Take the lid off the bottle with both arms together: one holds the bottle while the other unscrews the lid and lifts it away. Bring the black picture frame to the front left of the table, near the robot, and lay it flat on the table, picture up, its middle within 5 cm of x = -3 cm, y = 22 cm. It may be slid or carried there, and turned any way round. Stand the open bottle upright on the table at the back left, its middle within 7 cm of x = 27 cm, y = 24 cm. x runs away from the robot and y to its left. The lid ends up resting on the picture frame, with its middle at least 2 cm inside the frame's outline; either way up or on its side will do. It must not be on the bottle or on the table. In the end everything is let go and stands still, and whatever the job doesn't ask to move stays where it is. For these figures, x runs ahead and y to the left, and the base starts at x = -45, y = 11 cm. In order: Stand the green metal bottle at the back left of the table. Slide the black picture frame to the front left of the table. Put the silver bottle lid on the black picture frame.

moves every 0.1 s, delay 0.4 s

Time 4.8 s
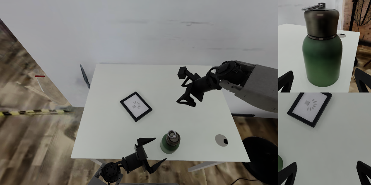C556 R545629333452585521541501591089e656581254 L527656284591507541541500409089e430637165 E500555

R496506497498497498500e499485511 L505500505500499500460
R493504499498494496500e496481519 L502501503499499500460
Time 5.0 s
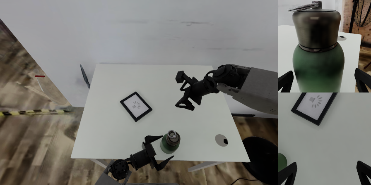C556 R544628334451585521541501591089e656580255 L533655287591505541541500409089e434640168 E500555

R488492509499489493500e488477534 L501500501499499500460
R483484518500485490500 L501500501499499500460
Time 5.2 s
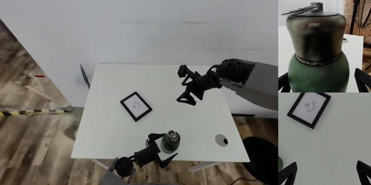C556 R545626335452584523542498591089e656579255 L535655289591505541541500409089e436641169 E500555

R478487516499481488500e473470552 L501495501500499500460
R476490514498480487500e469466554 L501490500
